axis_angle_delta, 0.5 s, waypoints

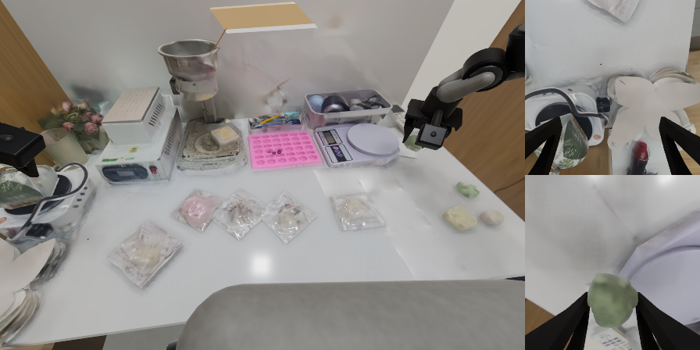R 497 -332 95, 12 -8 -99, 51 86 -1, 40. L 269 436 184, -1 0 -100, -100 3 1, 88. Base. Camera 67 59 427, 69 -1 -72, -2 -100 0

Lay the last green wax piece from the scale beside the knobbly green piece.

right position: -8.1 -5.6 -4.4; rotation: -0.16 -0.47 -0.87 2.4; gripper: 3.4
left gripper: 8.9
base: 0.0 0.0 -0.2
